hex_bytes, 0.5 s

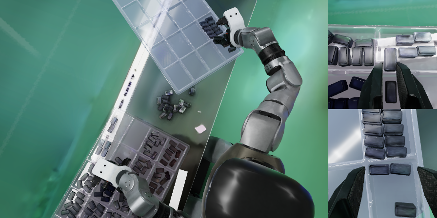R 210 830 449, -30 82 48, 89 7 45, 59. L -188 831 3, -64 69 34, 46 0 89, 13. Camera 881, 0 98 22, 100 0 0

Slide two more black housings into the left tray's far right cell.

78080D87D7F47F47FD4607D07F08C1890802780FFF
